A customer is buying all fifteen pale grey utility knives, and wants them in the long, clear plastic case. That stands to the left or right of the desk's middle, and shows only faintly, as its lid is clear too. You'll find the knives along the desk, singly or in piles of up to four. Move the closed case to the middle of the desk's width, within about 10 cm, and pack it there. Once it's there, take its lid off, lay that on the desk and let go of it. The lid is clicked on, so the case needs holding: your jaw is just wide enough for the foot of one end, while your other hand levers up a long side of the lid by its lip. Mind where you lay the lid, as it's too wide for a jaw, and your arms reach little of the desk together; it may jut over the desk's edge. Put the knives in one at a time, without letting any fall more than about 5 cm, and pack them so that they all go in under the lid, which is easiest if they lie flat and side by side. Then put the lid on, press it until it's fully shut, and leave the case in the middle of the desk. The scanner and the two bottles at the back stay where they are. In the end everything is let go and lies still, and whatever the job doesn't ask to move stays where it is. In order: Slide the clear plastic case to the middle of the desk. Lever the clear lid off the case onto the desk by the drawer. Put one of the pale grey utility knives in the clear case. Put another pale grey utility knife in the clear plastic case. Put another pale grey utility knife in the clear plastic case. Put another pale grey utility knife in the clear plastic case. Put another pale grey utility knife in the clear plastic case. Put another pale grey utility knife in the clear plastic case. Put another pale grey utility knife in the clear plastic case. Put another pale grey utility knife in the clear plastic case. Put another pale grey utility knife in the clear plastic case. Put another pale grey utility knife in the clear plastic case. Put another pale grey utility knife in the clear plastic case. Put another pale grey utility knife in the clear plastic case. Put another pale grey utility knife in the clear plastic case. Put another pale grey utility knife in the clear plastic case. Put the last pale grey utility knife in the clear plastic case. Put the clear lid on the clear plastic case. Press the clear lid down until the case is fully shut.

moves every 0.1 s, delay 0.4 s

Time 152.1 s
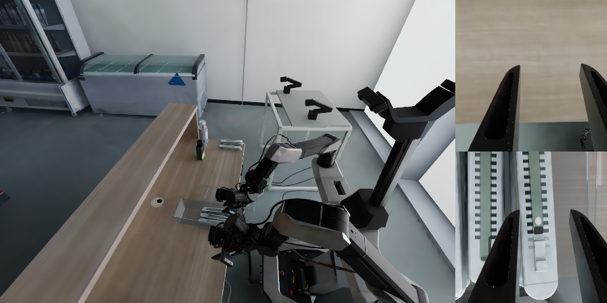C539 R498704391441577522516485598027 L491685332430571512517500599033

R504495537499501500500
R503495537
R503495539498501500500
R503495540
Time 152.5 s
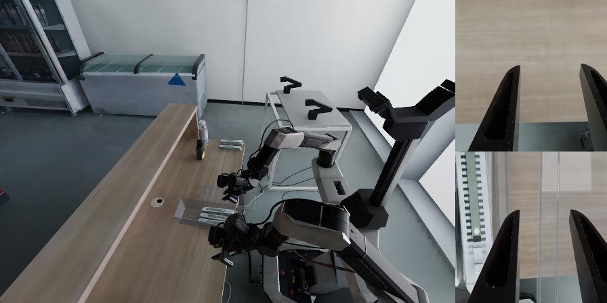C539 R498695402438576521517487598027 L491685332430571512517500599033

R504495541499502501500
R504496539
R504497539
R504497540499501500500
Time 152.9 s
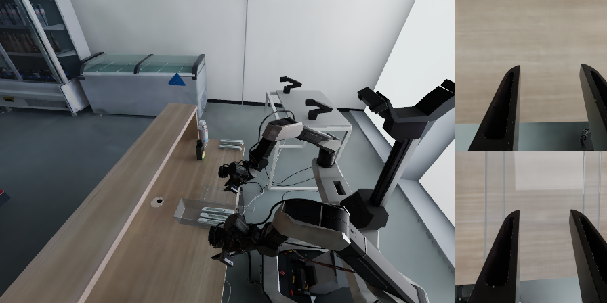C539 R500695417439577519517489598027 L491685332430571512517500599033

R505497539498501500500
R504497540
R504497540499502501500
R504497540
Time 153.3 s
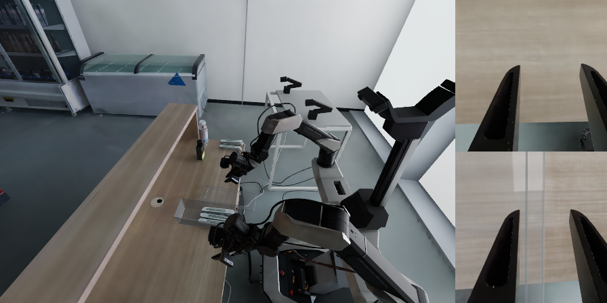C539 R501695431439577519518490598027 L491685332430571512517500599033

R505498540499502501505
R505498540499501501505
R505498539
R505498540499502500500
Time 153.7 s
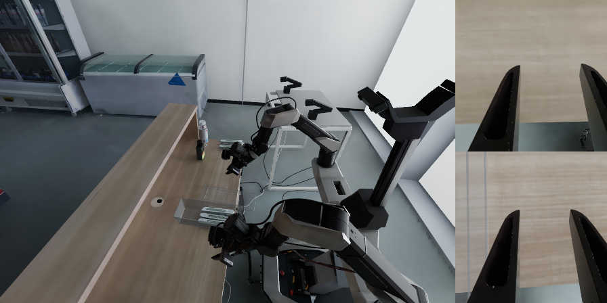C539 R502695446439577518519493598027 L491685332430571512517500599033

R505498540
R505498540
R505498540499502500500
R505498540
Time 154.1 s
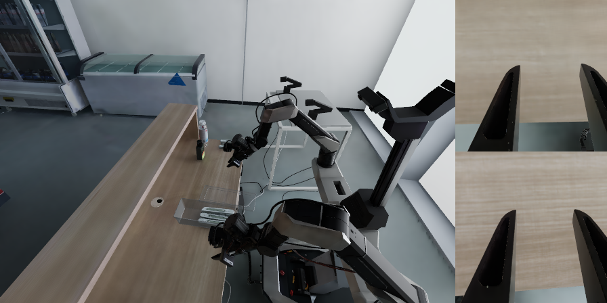C539 R504695458438577517520494598031 L491685332430571512517500599033

R504498540
R504498540499502501500
R503498540
R504500540
